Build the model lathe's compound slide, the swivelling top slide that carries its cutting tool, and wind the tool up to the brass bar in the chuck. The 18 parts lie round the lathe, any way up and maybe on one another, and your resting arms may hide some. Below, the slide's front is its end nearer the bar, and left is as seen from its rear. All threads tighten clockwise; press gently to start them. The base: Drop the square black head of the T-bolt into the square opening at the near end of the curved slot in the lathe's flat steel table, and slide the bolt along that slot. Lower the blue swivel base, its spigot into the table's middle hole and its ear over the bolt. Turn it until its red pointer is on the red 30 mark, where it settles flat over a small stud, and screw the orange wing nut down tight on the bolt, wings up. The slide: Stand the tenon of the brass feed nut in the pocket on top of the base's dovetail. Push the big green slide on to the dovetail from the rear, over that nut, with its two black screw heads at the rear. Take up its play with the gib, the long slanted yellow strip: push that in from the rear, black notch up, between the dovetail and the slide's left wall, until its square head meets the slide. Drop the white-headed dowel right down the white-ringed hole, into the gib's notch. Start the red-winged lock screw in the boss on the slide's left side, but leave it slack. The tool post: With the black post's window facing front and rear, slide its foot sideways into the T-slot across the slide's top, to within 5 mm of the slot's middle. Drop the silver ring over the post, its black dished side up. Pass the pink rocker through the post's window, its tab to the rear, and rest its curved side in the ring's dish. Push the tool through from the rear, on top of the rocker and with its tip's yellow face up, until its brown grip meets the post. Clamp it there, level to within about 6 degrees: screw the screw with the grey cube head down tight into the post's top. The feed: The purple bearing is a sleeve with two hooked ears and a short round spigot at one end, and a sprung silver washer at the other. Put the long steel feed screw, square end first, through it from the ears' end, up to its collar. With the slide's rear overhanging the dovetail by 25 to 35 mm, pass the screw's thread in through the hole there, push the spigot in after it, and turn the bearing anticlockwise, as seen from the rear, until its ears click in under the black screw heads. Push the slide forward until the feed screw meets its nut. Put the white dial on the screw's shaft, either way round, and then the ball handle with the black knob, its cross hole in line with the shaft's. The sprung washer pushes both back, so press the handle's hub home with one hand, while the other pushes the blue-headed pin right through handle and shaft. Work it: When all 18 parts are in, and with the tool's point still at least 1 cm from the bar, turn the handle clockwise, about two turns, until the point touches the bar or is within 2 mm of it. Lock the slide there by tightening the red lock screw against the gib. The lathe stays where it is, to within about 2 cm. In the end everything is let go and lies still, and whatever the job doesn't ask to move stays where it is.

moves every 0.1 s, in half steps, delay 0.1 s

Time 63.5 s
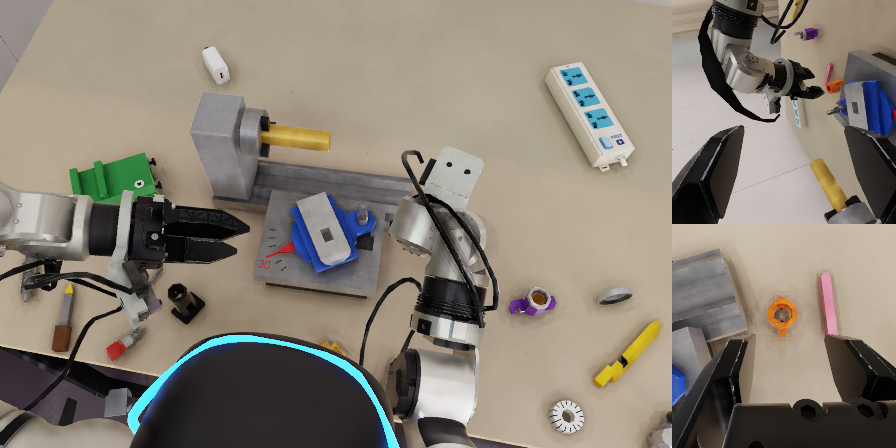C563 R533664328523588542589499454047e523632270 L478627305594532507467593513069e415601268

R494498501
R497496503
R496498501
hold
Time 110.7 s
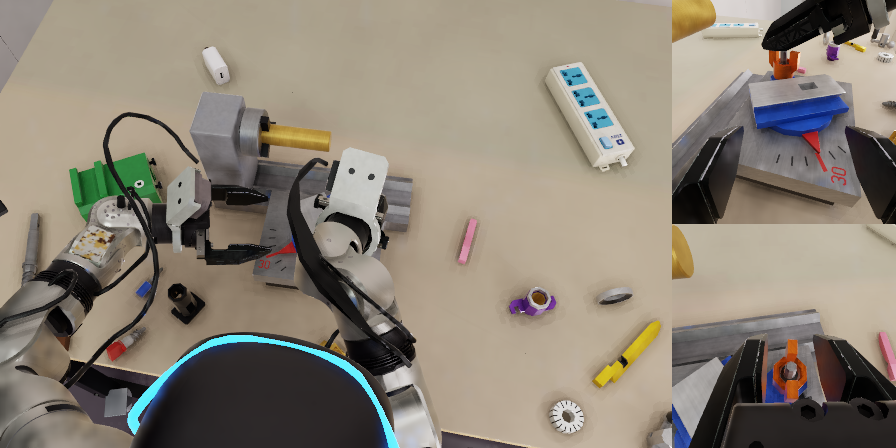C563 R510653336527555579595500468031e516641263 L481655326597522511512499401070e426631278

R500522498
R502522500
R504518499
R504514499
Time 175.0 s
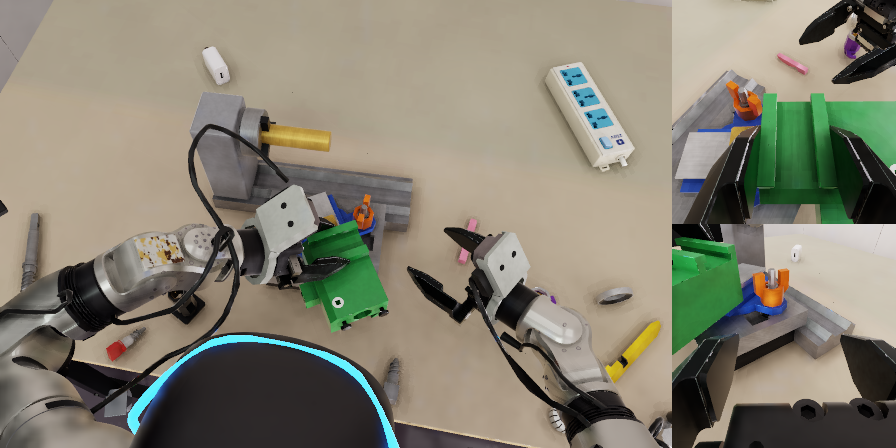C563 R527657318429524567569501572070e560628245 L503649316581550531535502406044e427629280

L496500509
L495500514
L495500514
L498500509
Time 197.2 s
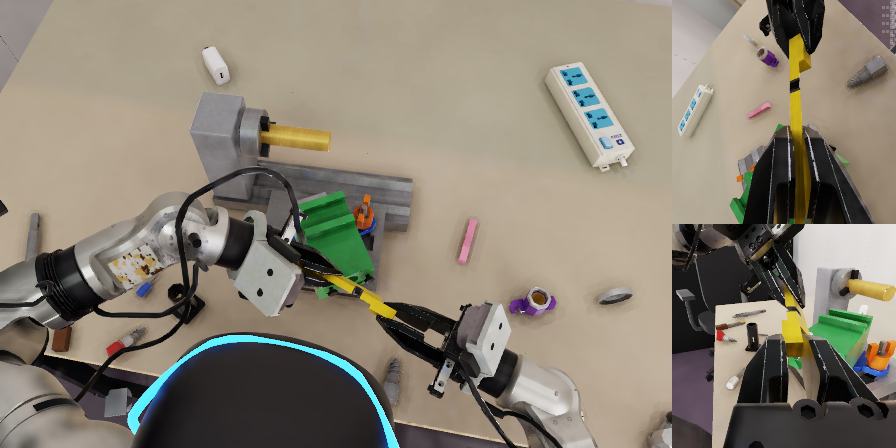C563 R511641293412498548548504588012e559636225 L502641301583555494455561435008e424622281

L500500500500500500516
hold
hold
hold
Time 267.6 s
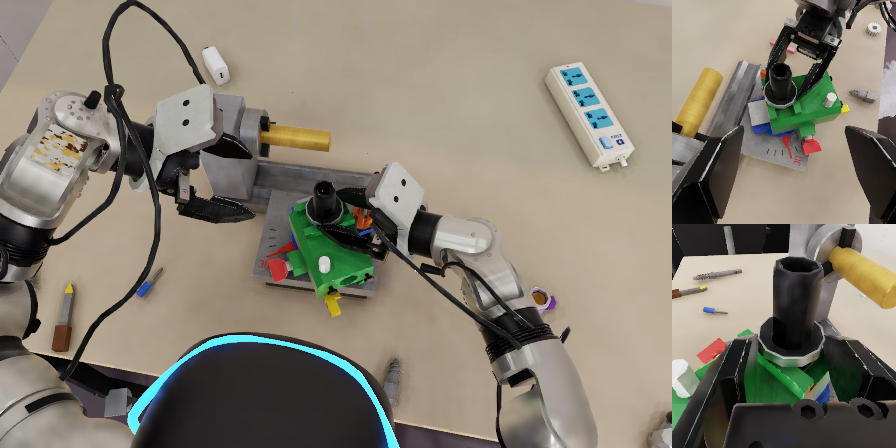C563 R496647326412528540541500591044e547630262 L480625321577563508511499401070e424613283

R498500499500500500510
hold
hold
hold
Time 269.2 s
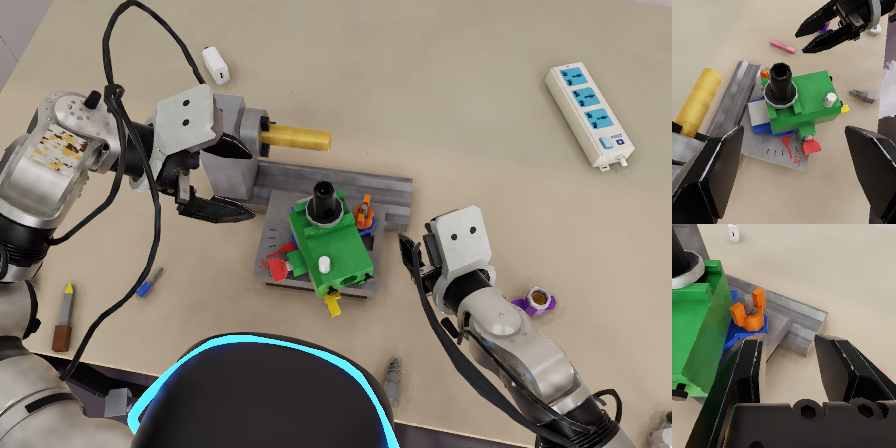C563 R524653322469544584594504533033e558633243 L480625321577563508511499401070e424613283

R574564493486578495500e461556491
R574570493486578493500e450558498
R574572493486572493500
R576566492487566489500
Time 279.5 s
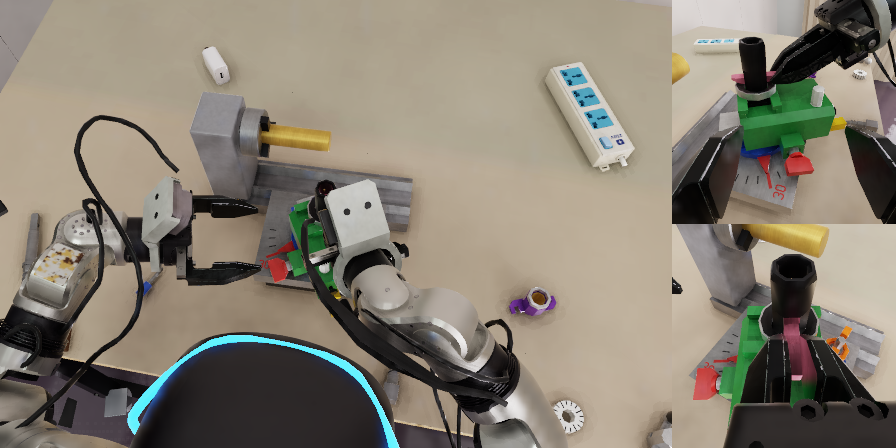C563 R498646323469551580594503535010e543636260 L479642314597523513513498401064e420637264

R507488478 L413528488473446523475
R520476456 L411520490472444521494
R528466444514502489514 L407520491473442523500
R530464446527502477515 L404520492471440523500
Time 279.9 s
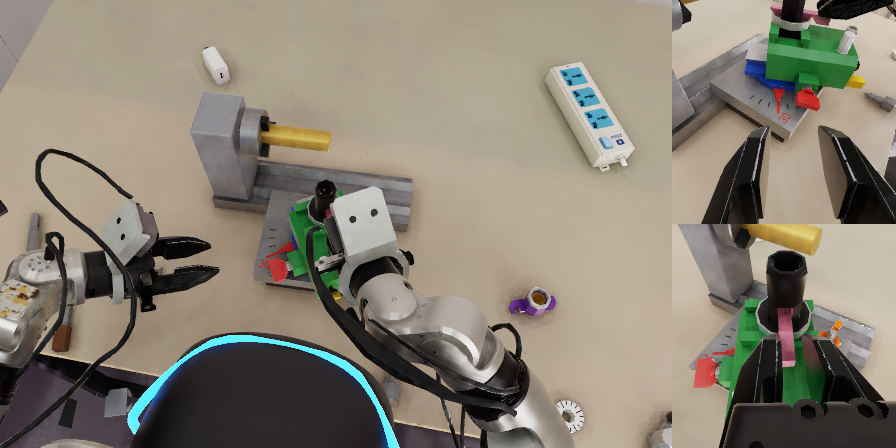C563 R501644319470550581594500534018e545637258 L464650312584542535544486411033e414633252

R531470458543504463509 L401524491471438525500
R533476467551508457500 L401526489471438525500
R535480475556510452500 L400530487469440526500
R536478477556510452500 L398534485467438524500
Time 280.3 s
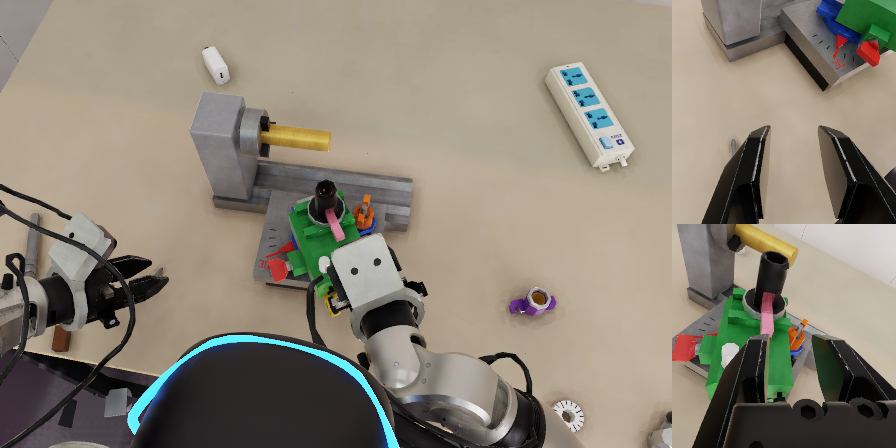C563 R507640312482535592592473528029e550638252 L446656310559562552575483436033e411628244

R532476478556508452500 L395536482467438524500
R529478475557508454500 L394540478465436525500
R528480473557506454500 L394542476463436525500
R528480471559506453500 L395542474462438523500
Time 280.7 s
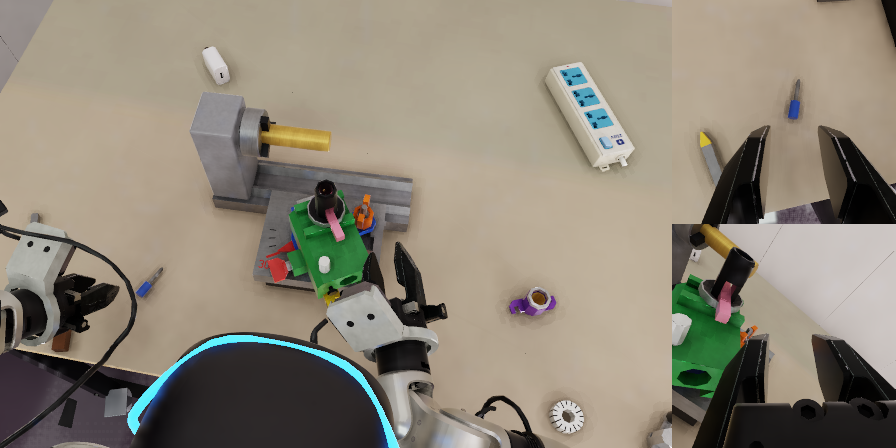C563 R514636308495507600580440509029e555636245 L428662308527579555595488471033e411628243

R528482473556508452500 L405540471466444520500e497494515
R528484471556508452500 L415538471467450518500e494480510
R530484470556508452500 L452524481480470511500
R529484468556508452500 L482514492490484502500
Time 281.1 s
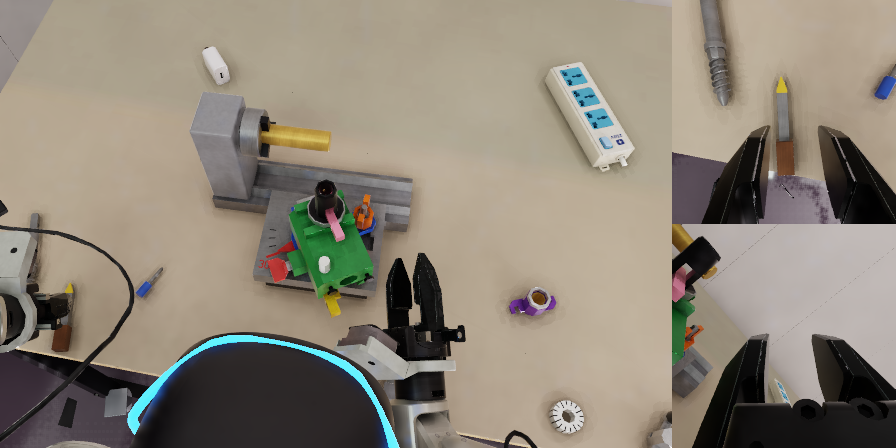C563 R520632305497475597558421481029e559633241 L412668304498590544600500503033e411628246

R529486468554508450500 L499506496
R529486468554508450500 L501504496e492476492
R526490471547506456500 Le492472492
R523492474542506461500e502504481
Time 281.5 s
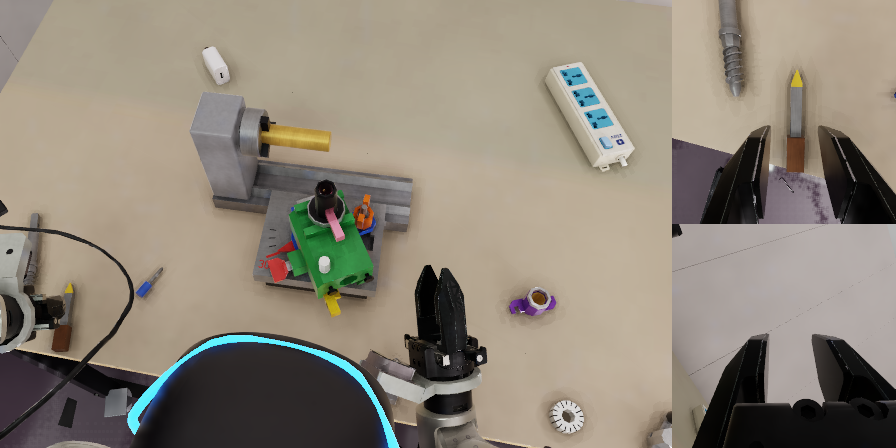C563 R526629299489444582530420449029e561631239 L409669303494591541600503507033e410626246

R515496484525504476500e500506484 L505500503
R508496492514502489500
R501494498 L497502497
L497502497
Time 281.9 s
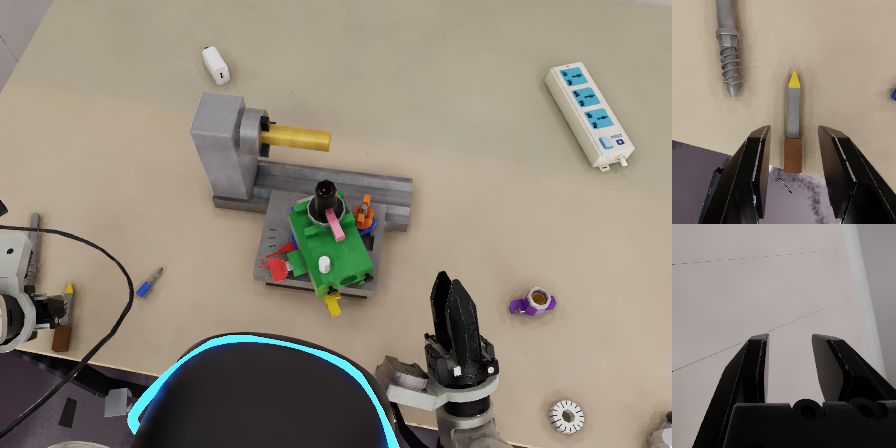C563 R527628298484437576521423440029e561632238 L410669304496591542600501508033e410624245

hold
hold
hold
hold
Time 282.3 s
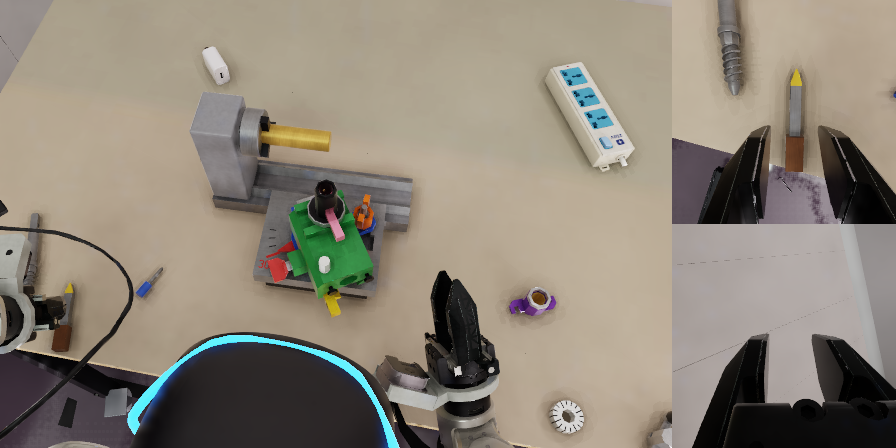C563 R527628298484436575521423439029e561632238 L410669303496591541600501508033e410623246

L501506504483502498500
L500514510467502498500
L500524510454502497500
L500538498450500496500
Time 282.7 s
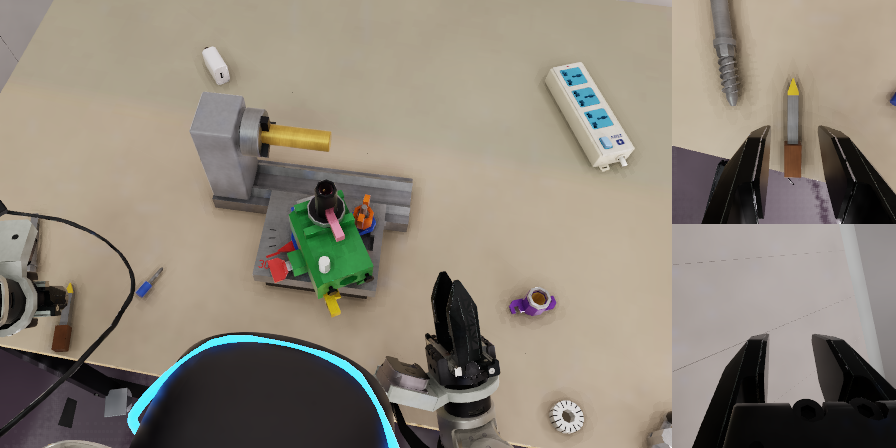C563 R527628297484436575521423439029e561632237 L411669307497594533600501505033e410620252

L495548489456498496500
L487554480466498502500e517498547
L483552479477498506500e510502524
L485546489489500507500
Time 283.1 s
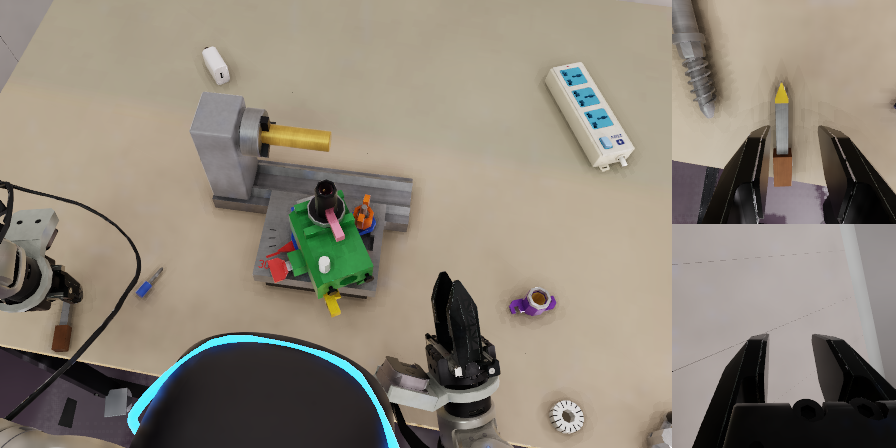C563 R527628297484436575521423439029e561632237 L412675307502599513600498505033e413618264

L489528498
L494512501
L494502501500500502468
L497500503500500502468
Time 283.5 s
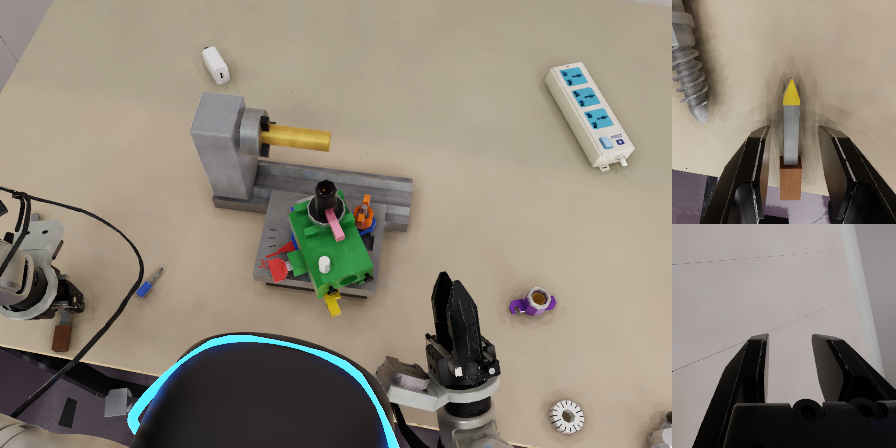C563 R527628297484436575521423439029e561632237 L411680306500599510600499505026e413619265

L497500503500500502482
L496500501499500502491
L496500501499500502491
L498500500500500502491
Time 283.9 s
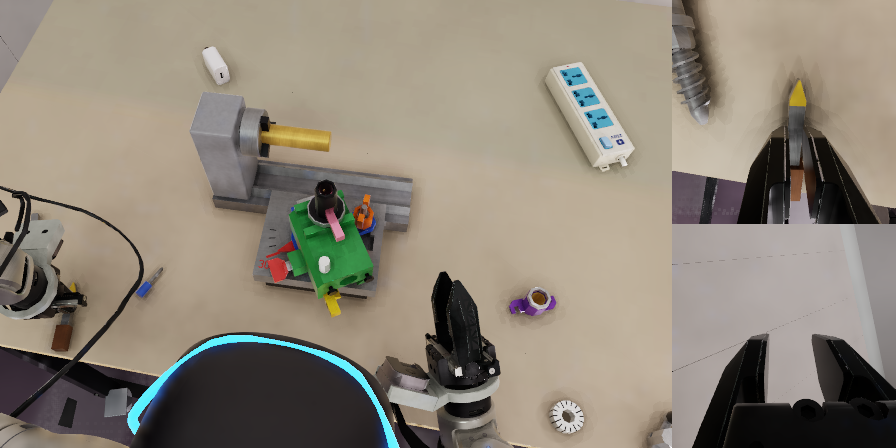C563 R527628297484436575521423439029e561632237 L411680307500599510600499505010e413619266

hold
hold
L500484500
L502470500
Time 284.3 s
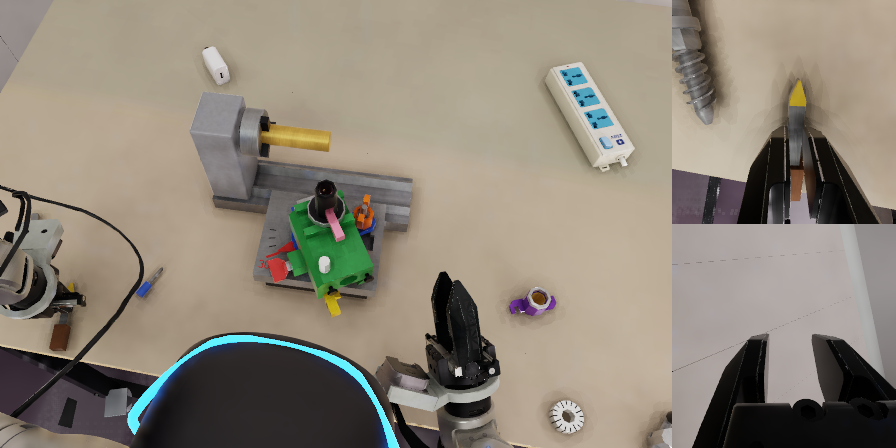C563 R527628297484436575521423439029e561632237 L411679307498599510600501505010e413619266

L504460499
L507458502
L507472502
L507484504e500482502
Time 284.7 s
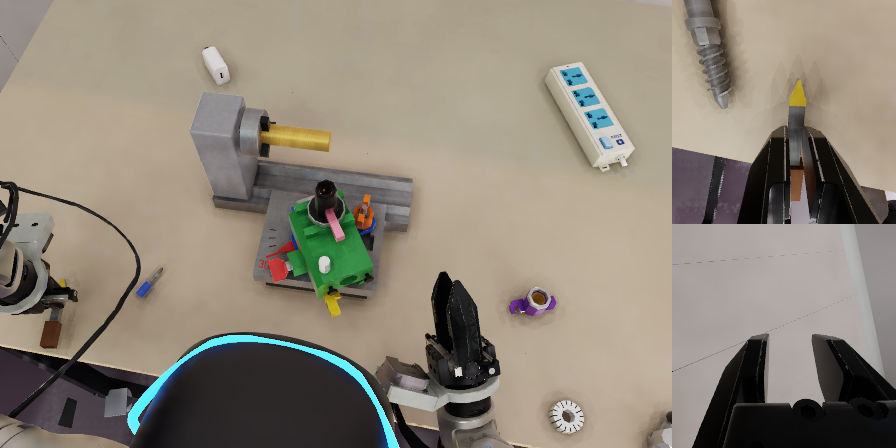C563 R527628297484436575521423439029e561632237 L410674306498600510600501506010e413616265

L505492503e500488502
L503496503
L507498502
L505498503
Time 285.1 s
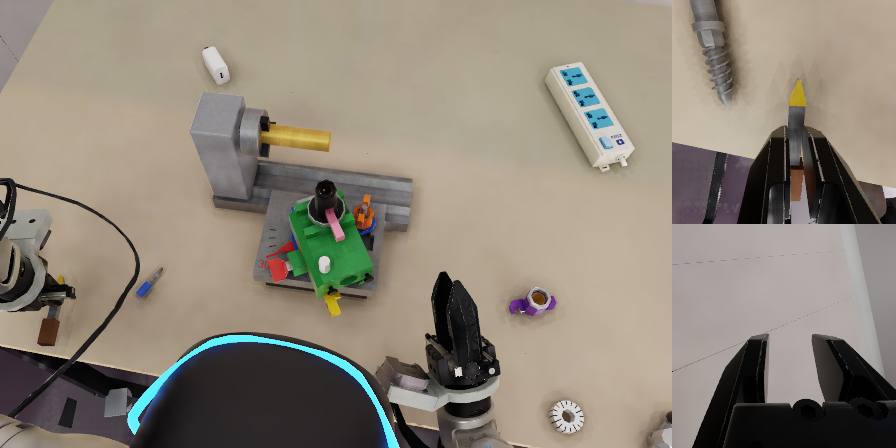C563 R527628297484436575521423439029e561632237 L410673306498599510600501505010e413614265

hold
hold
L537480516513514495491
L571464532525530492491
L606444549536544487491
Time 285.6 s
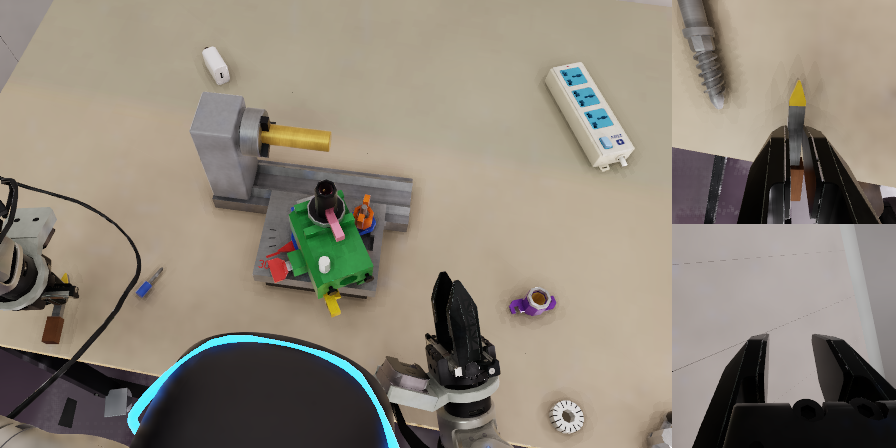C563 R527628297484436575521423439029e561632237 L415671308501599515600499498010e412614265

L621434559544548485491
L626430552546548485491
L629428547549548482491
L635426540552544477491
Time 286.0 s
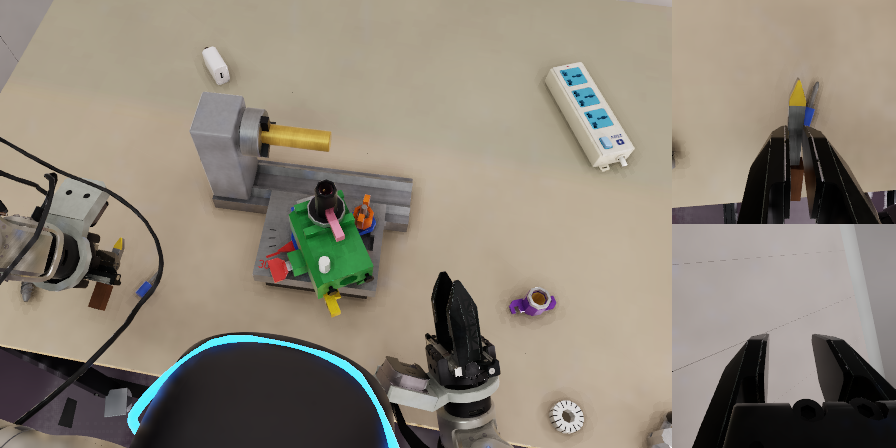C563 R527628297484436575521423439030e561632237 L436660317517591537595494469010e412614264

L634424534554540477491
L631418524552534469491
L631414516551530463491
L627412507544522450491
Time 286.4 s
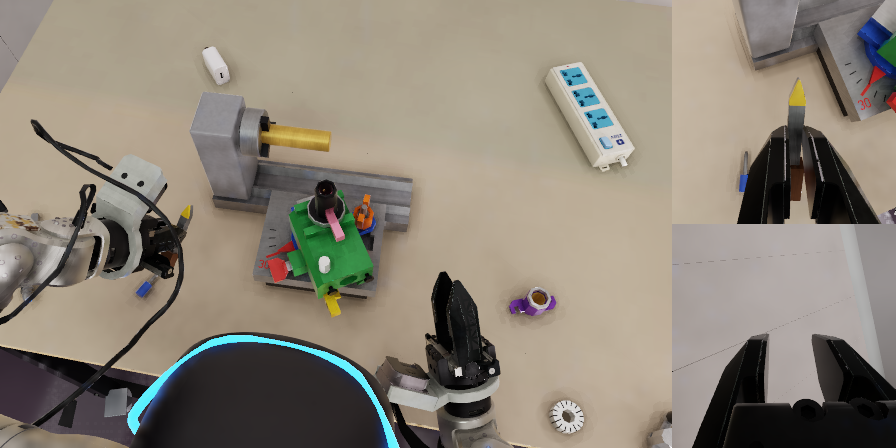C563 R527628297484436575521423439030e561632237 L457649321539575553585491449010e413618265

L628410500540518443491
L622412494529514431491
L618414486519512425491
L609424482505510425491
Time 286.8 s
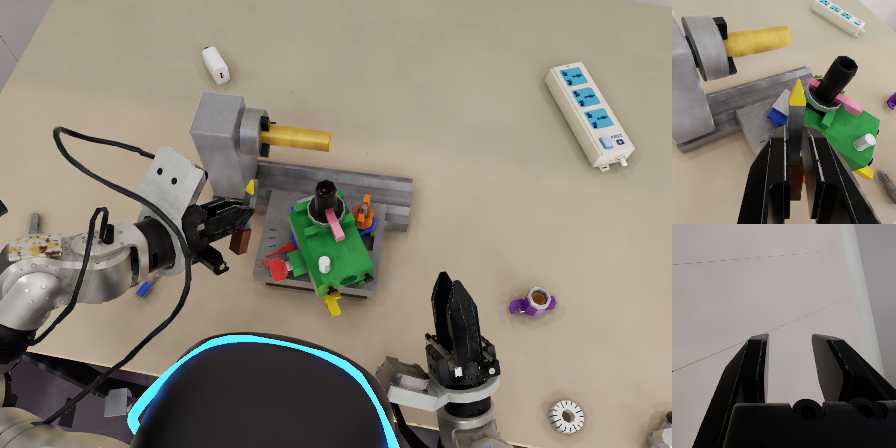C563 R527628297484436575521423439030e561632237 L479634321567544560573474437010e417628268

L604430481496510425491
L606440477484512426491
L607448473478514427491
L616458468480512433491
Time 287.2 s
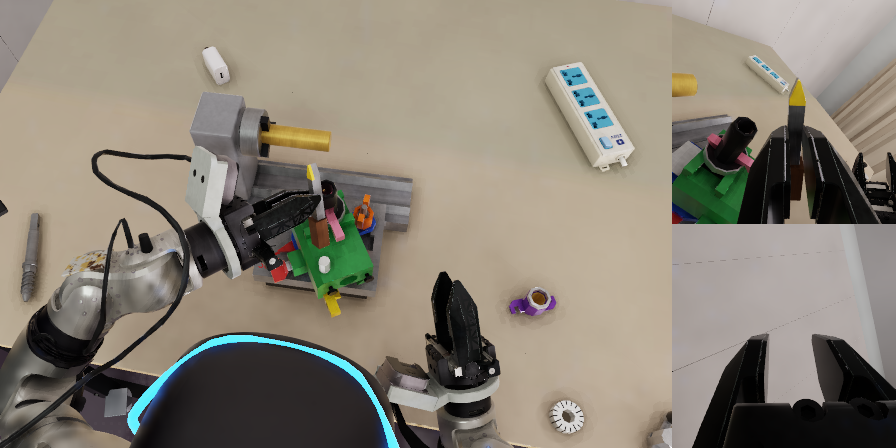C563 R527628297484436575521423439030e561632237 L498622317584510554549442435010e429641271

L625466464483508438491
L617476466491502453491
L602484470496500466491
L560492477502500483491
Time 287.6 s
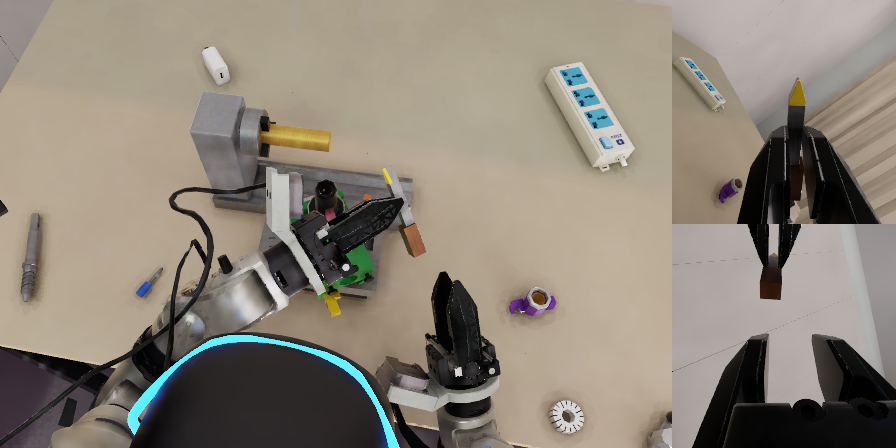C563 R527628297484436575521423439030e561632237 L518617313585486551522421442010e448651271

L531492482504502493491
L511492487506502499491
L509492487
L509490487
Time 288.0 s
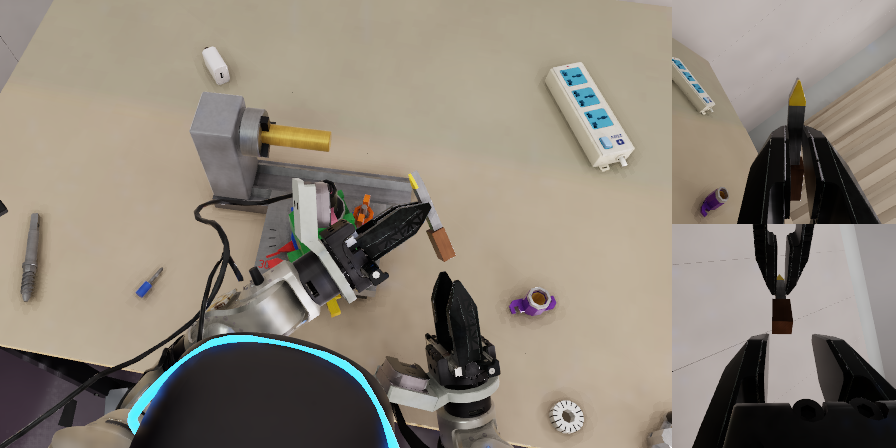C563 R527628297484436575521423439030e561632237 L523617312583483552520420443010e453653269

L509490487503504497491
L506490490
L504492493
L503494495
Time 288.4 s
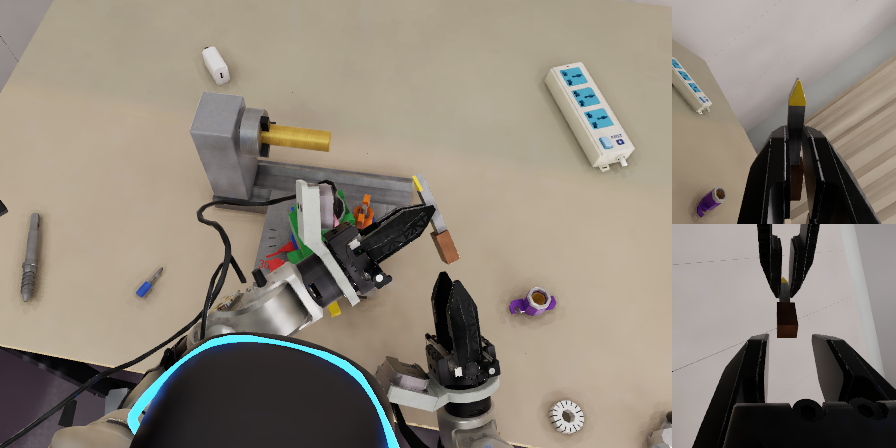C563 R527628297484436575521423439030e561632237 L524616311584482551518421442010e454653269

L501498498
hold
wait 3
R495488512502506501500
R491474525504514501500
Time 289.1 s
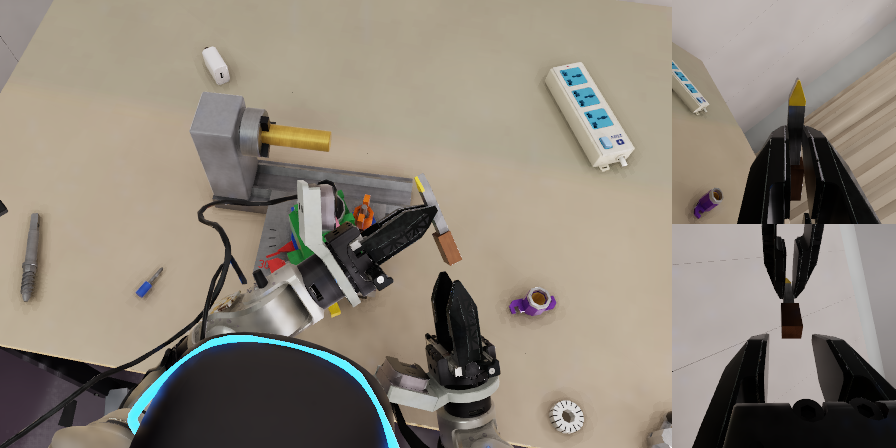C563 R527628297484436575521423439030e561632238 L524616310584481551518421441010e454653269

R492470529502514501500
R498476525502510500500
R499482521
R499482521
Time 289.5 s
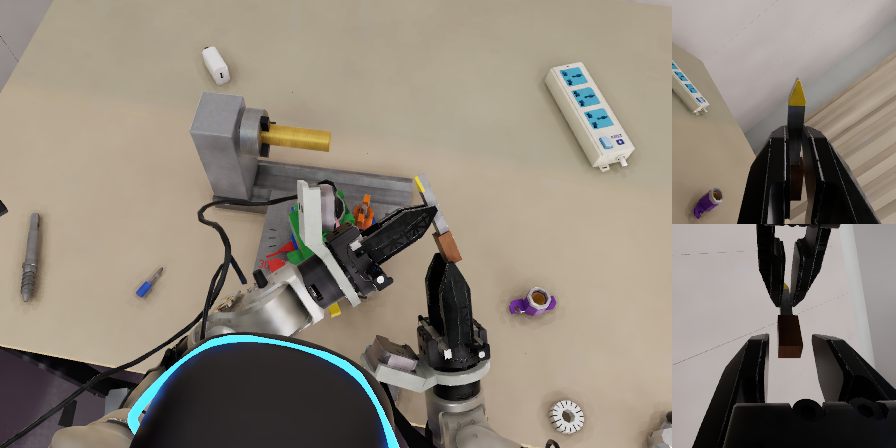C563 R526624301488434575518425437030e559633240 L524616310584481551518421441010e454653269

R499488515
R500492508
R501496504
R501496504
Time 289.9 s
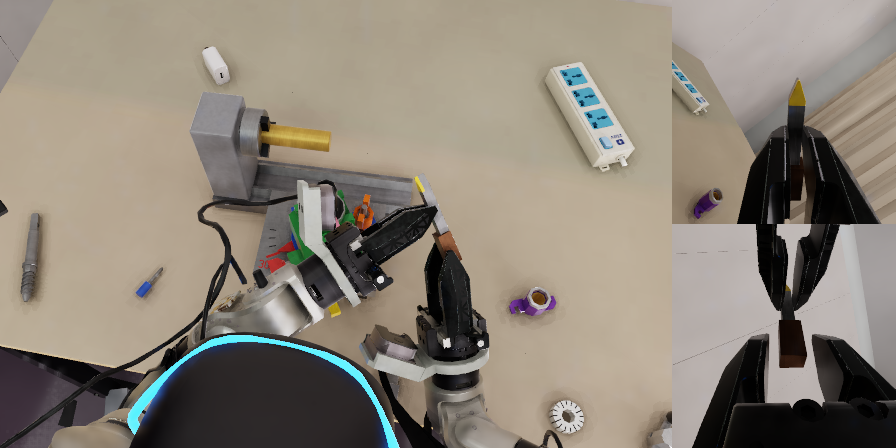C563 R526623303489435575518425437030e559632242 L524616310584481551518421441010e454653269

R501496504
R501496504
hold
hold
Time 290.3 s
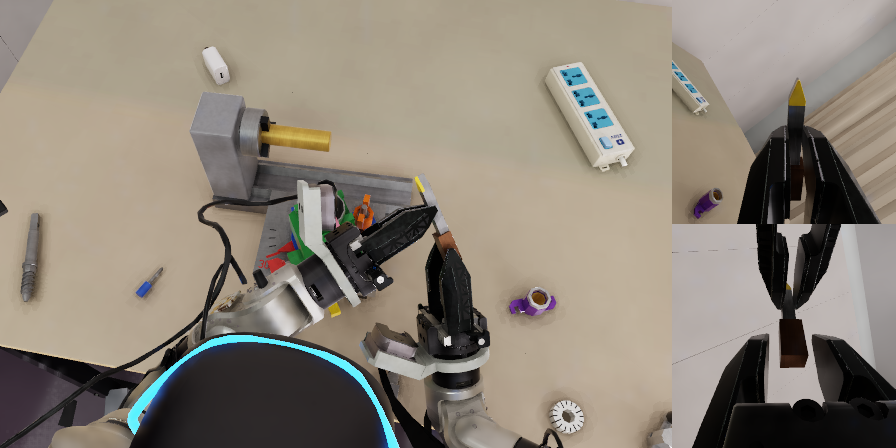C563 R526622303489435575518425437030e559632242 L524616310584481551518421441010e454653269

hold
R500500500500500500471
R500500500500500500471
R500500500500500500483
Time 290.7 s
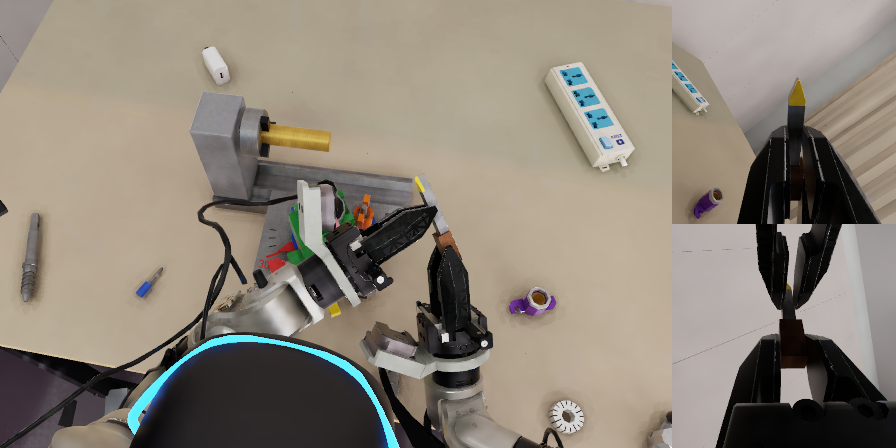C563 R526622303489435575518425437016e559632242 L524616310584481551518421441010e454653269

R500500500500500500485
R500500500500500500485
R500500500500500500485
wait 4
L500500500500500500514
L500500500500500500512
L500500500500500500509
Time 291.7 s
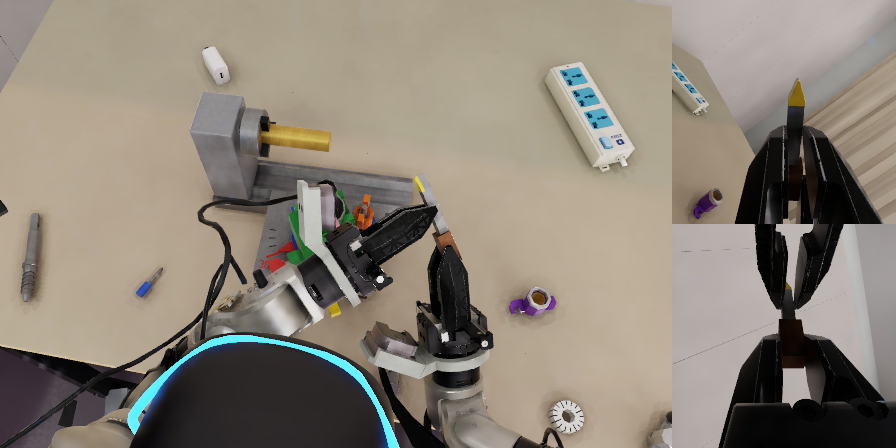C563 R526622304489435575518424437016e559632242 L524616310584480551517421441016e454653269

hold
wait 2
L483504490
L469508483
L463506476
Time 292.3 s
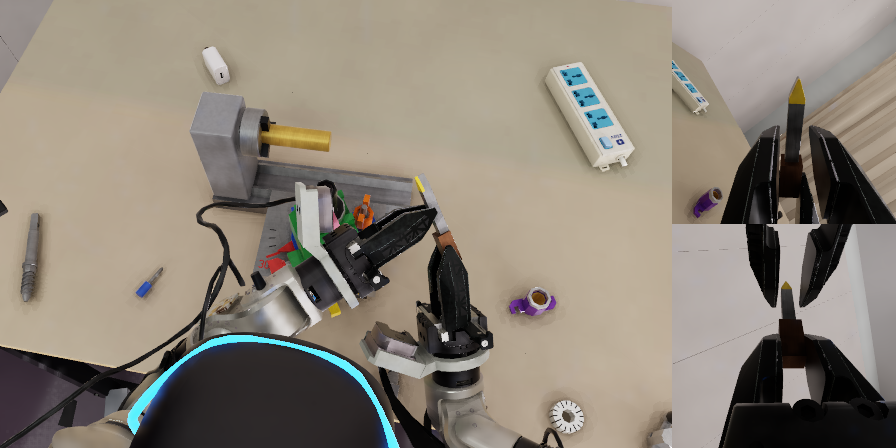C563 R526622304489435575518424437016e559632242 L522616310584481551518421441020e453653268

L475500481
L482498484
L482500486
L482502486
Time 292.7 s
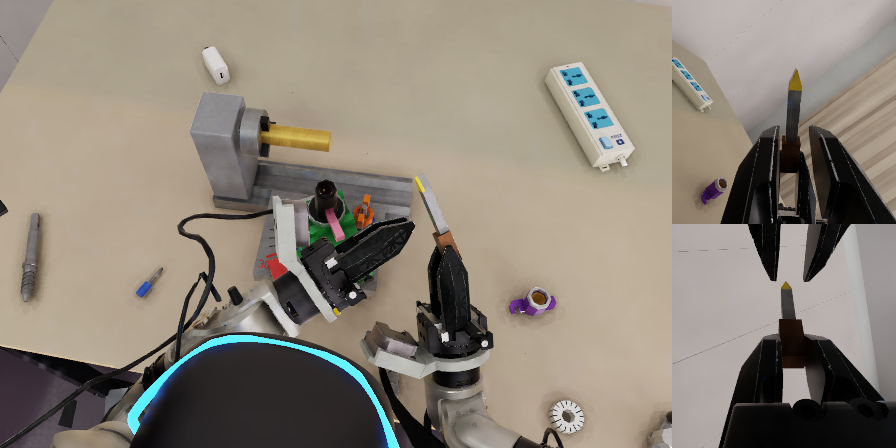C563 R526622304489435575518424437016e559632242 L518617307583481552518421441020e449655265

L485502487
L487500489
L485502489
L485502489
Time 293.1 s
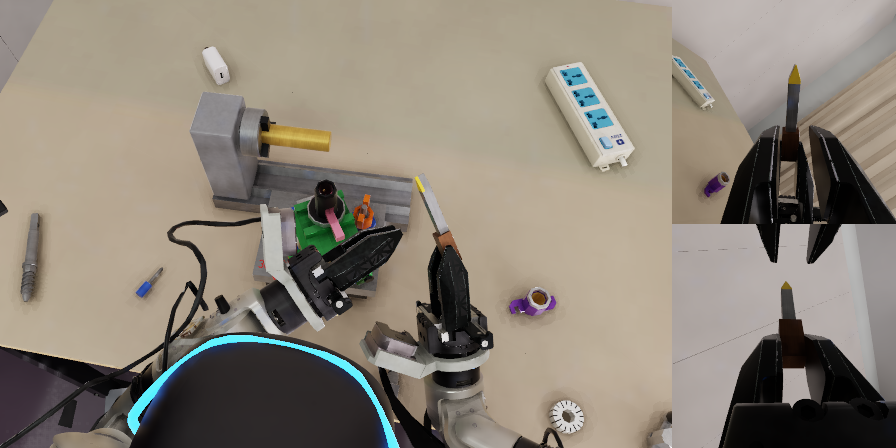C563 R526622304489435575518424437016e559632242 L515618305583480551518421441020e446655263

L490502492
L497500495
hold
hold
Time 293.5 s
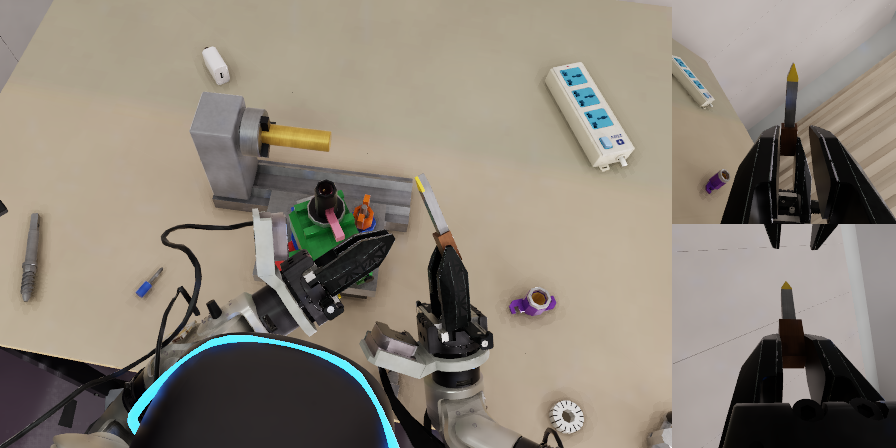C563 R526622304489435575518424437016e559632242 L513618304583480551517421441020e443655261

hold
L478524495517508512540
L455544492536514522540
L438564492551518531536
L433562493557518532517
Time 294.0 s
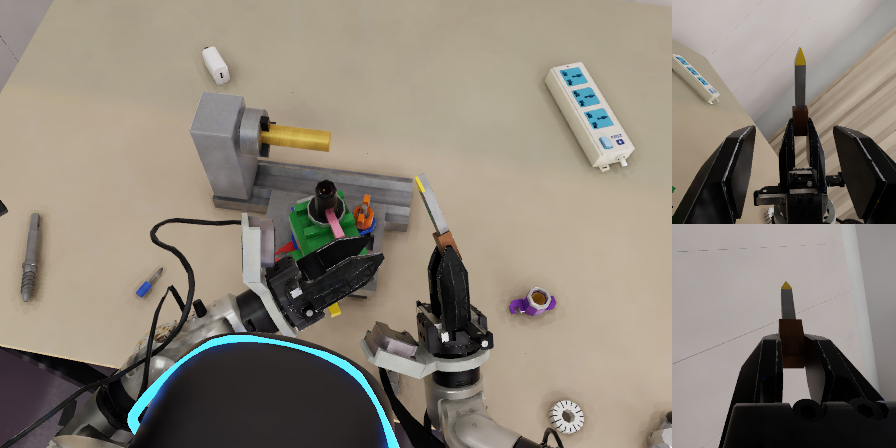C563 R526622304489435575518424437016e559632242 L509623303588482543519430431059e436652259

L431564494562520535506
L429566494564520534500
L427566497564518534500
L425568497564518536500
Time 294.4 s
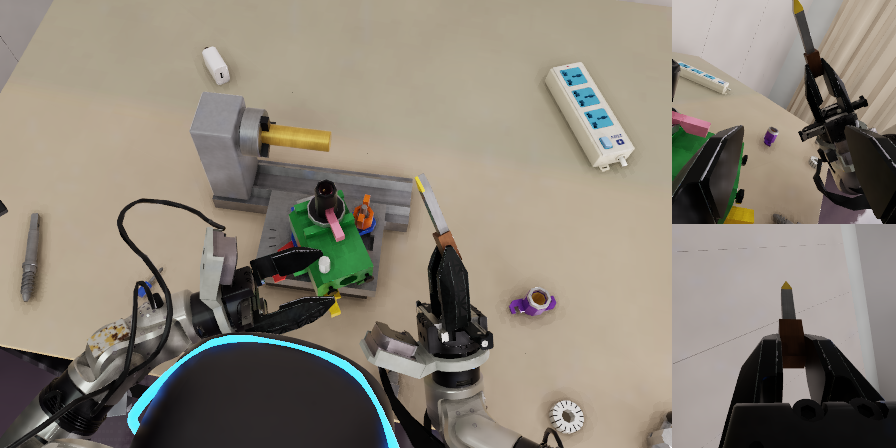C563 R526622304489435575518424437016e559632242 L498635300596487525519461410070e424646254

R492508500485494516490 L432562498557516534500
R484516500471488532490 L438556500553514531500
R477526499456482548490 L459534502533508519500
R475530498453480552490 L478518503517502510500
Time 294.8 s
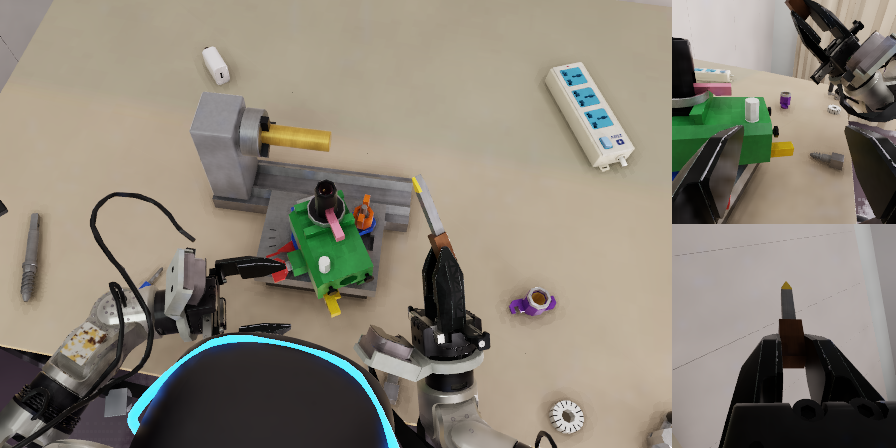C563 R524624303493441581528421445016e559633241 L487645298599498512512494401070e421643251

R475530498451478555490 L491504504505498505500
R473530498451478553490 L493502506
R472530496449478553490e494518475 L493502506
R472532494449478553490e492520475 L495500505
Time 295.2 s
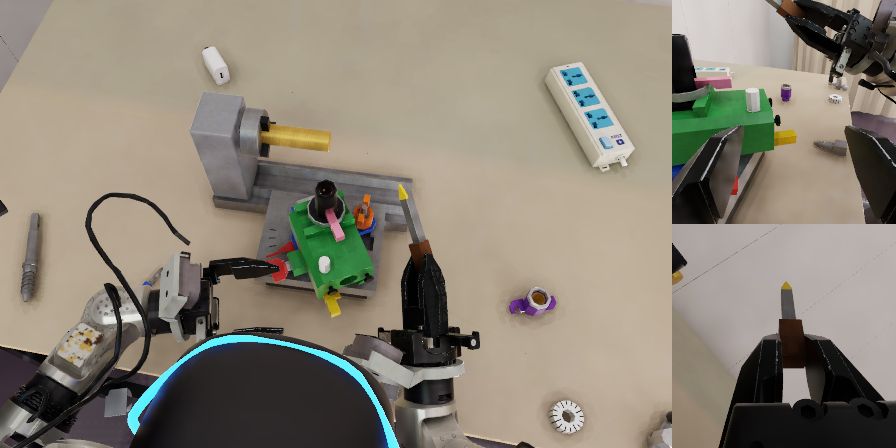C563 R520629303498465594557422472016e559635238 L486646298599500511511498401070e421643251

R470528495451480555490 L495500505
R468524495453478554490 L497500503
R468528493451478555490
R470530493451478555490
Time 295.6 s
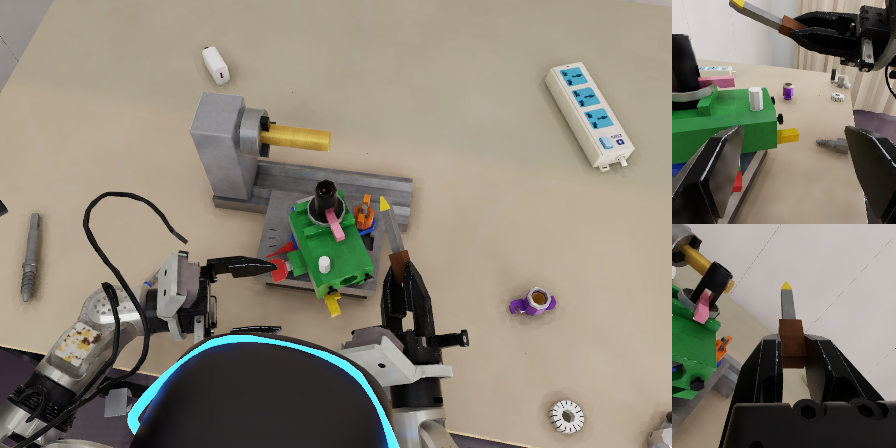C563 R516634303494492599580440500016e557637235 L486646298599501512512499401070e420643251

R467528491451478555490
R467528491451478555490
R465528490449478555490
R465530490450478557490
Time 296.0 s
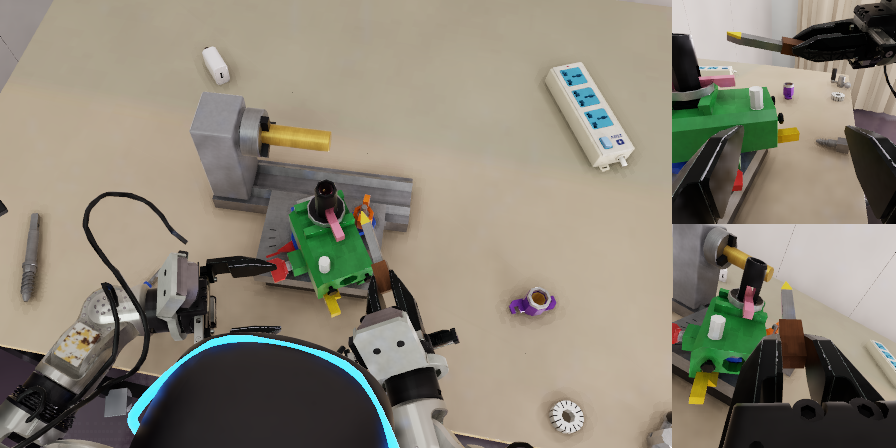C563 R511639302481515597593470523016e557638234 L485646298599501512512499401070e420643251

R466524504460482547490
R470520520469486534490
R479512517482492519490
R489512507488496509490
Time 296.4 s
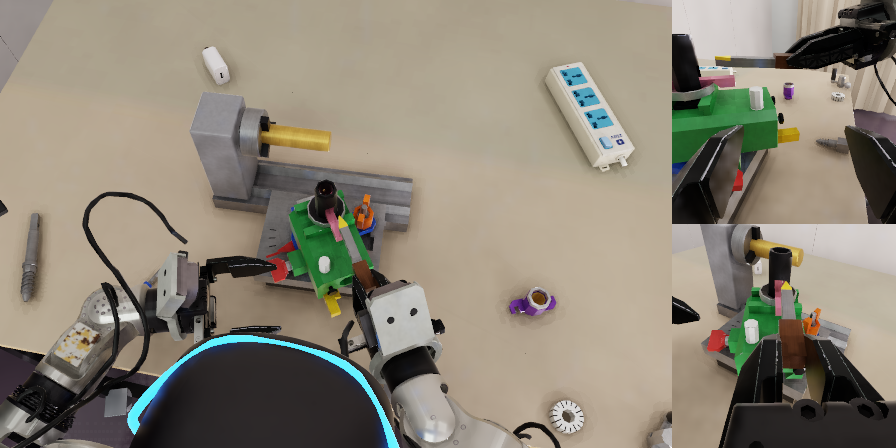C563 R507641304468528590594498534016e556639236 L485646298599501512512499401070e420643251

R495508497495498503490
R495504497
R495502497
R495504497
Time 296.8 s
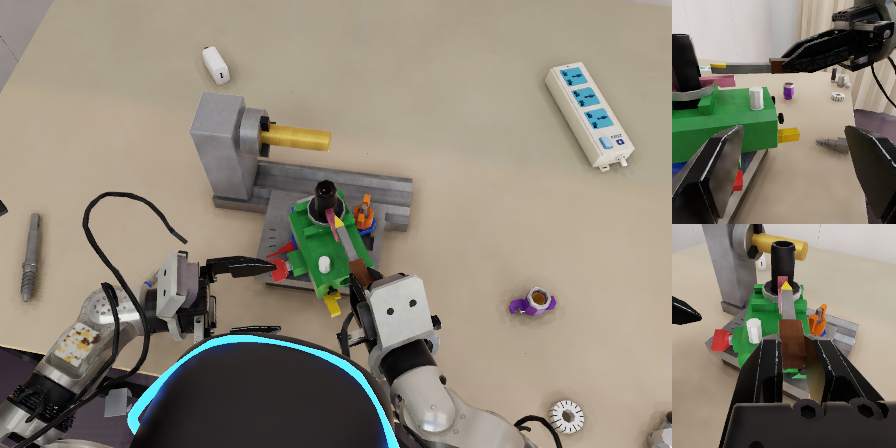C563 R506642304467530589594501535016e556639237 L485646298599501512512499401070e420643251

R497504497
R497502497
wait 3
R496500509496498499490
R492498518493498498490
